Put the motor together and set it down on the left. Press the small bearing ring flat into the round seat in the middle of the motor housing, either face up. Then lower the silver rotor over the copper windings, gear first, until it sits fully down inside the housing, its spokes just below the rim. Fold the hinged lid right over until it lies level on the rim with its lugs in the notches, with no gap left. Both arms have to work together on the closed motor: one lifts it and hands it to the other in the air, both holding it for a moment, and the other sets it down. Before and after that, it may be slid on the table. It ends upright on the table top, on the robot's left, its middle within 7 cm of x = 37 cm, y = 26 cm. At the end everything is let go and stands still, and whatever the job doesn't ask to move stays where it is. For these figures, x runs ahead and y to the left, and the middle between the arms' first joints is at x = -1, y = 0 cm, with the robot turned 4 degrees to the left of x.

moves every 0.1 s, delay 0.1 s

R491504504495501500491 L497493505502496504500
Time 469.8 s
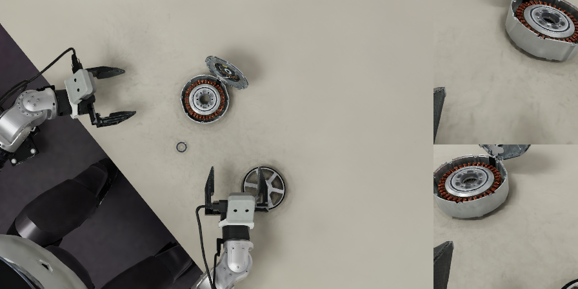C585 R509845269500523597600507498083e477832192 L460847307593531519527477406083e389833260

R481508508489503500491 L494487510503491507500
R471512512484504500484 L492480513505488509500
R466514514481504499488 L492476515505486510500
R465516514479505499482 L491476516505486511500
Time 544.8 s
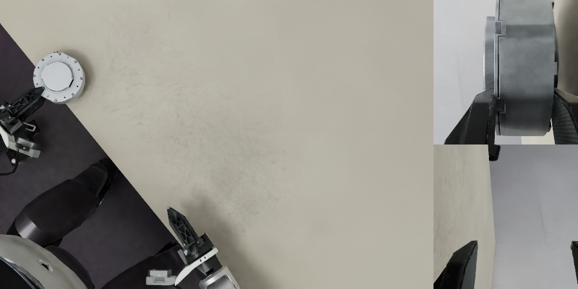C585 R480839251444501583500400502054e492811181 L419853307576501565500600498027e363816260

hold
hold
hold
L499503500
L499506500
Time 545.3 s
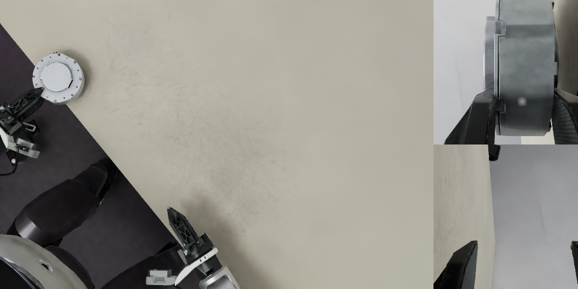C585 R480839251444501583500400502054e492811181 L419854307576502565499600498027e363816260

L500507500
L501505500
L501505500
L500506500
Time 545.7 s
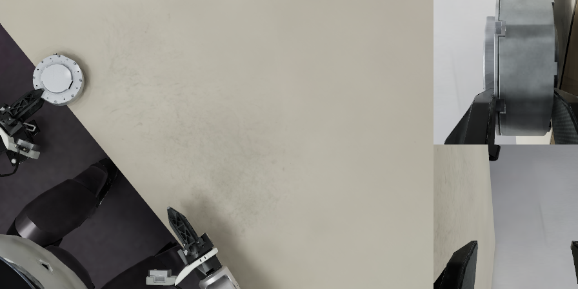C585 R480839251444501583500400502054e492811181 L418856307576503565498600497027e364818260

L501504500
L501503500
L501502499
L500502499
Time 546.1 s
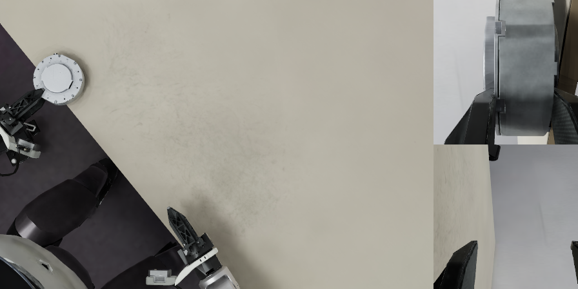C585 R480839251444501583500400502054e492811181 L418857307576501565500600499027e365819260

L500502499
L501502499
L501502499
L500502499
L500502499
L501502499
L501502499
L500502499
hold
L500502499499500500516
L500502499499500500516
L499501500500500500513
L498500501
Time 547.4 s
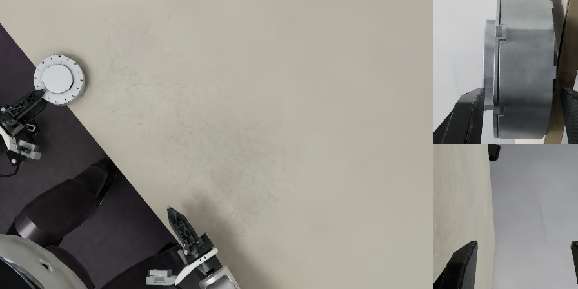C585 R480839251444501583500400502054e492811181 L419857307577501564500600498041e365819260

hold
hold
hold
L495499497
L490499494
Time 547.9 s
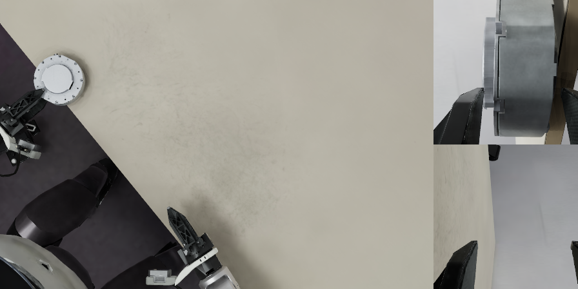C585 R480839251444501583500400502054e492811181 L418857307576501565500600498041e365819260

L489498492
L490497492
L495497495
L498498498
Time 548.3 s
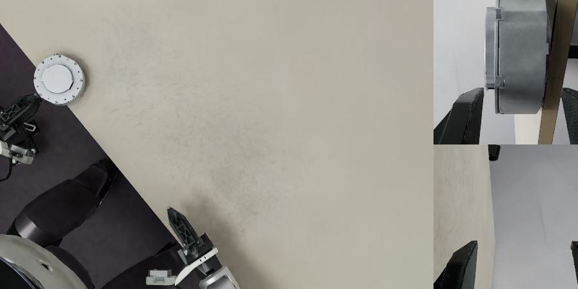C585 R480839251444501583500400502054e492811181 L414857304576502565499600498041e363817259

L500498500500500500460
L500499500500500500460
L500499499500500500473
L500500500499500500493
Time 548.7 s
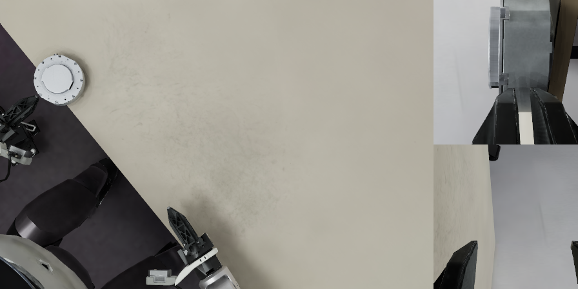C585 R480839251444501583500400502054e492811181 L414857304576501565499600498004e363817258

hold
hold
hold
L507500506
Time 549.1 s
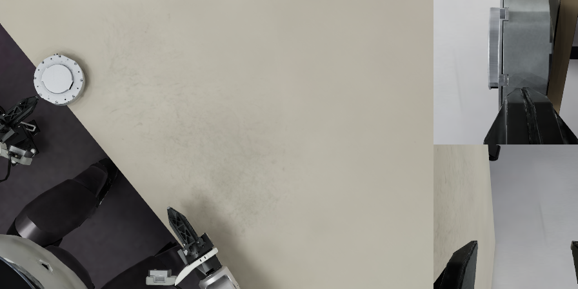C585 R480839251444501583500400502054e492811181 L414857304576502564499600498000e363817259

L514500511
L519500516
L519501518
L520501519
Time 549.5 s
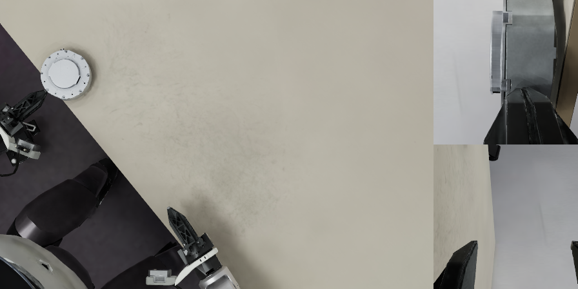C585 R480839251444501583500400502054e492811181 L420856308577501564500600498000e365819260

L519502517
L513502511
L511502510
L511501510
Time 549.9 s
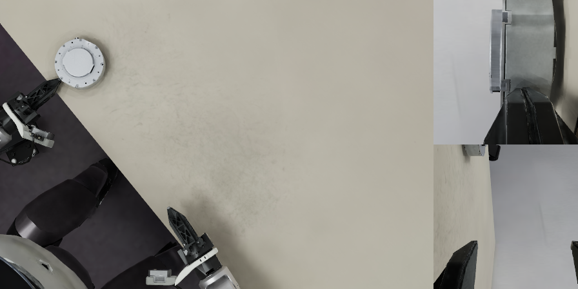C585 R480839251444501583500400502054e492811181 L425857313577502564499600498000e370821263

L512500511
L509501509
L508501507
L508500507
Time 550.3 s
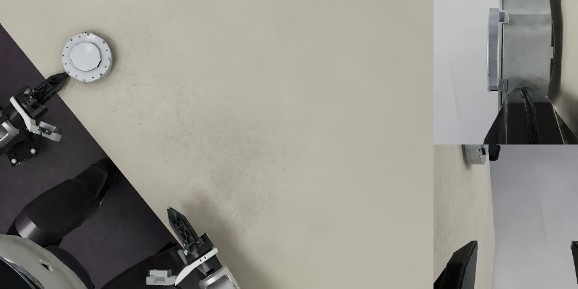C585 R480839251444501583500400502054e492811181 L429857316576502564499600498000e372822265

L508499507
L508499507
L508499507
L507499505
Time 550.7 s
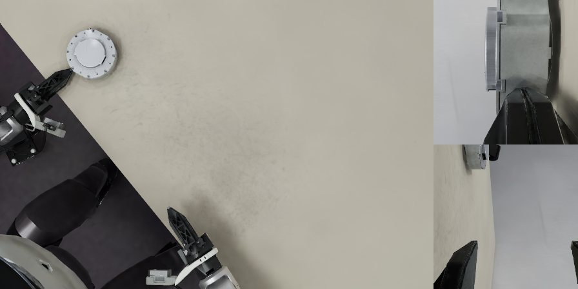C585 R480839251444501583500400502054e492811181 L431857318576503564499600497000e374823265

L505499503
L503499502
L503498502
L503498502
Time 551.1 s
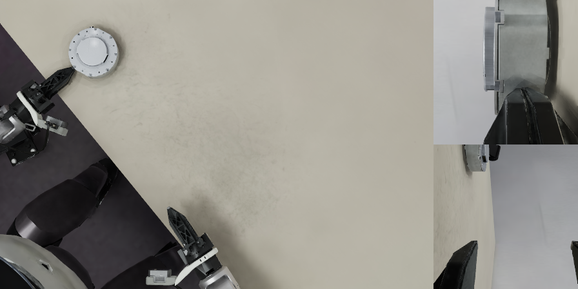C585 R480839251444501583500400502054e492811181 L432857318576503565499600497000e375823266

L502498501
L502499501
hold
hold
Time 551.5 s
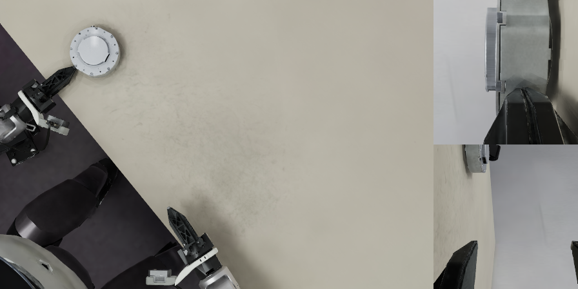C585 R480839251444501583500400502054e492811181 L432857319576502565499600497000e375823266

hold
L491497493501500500514
L482495485501500500506
L477481480500500499528
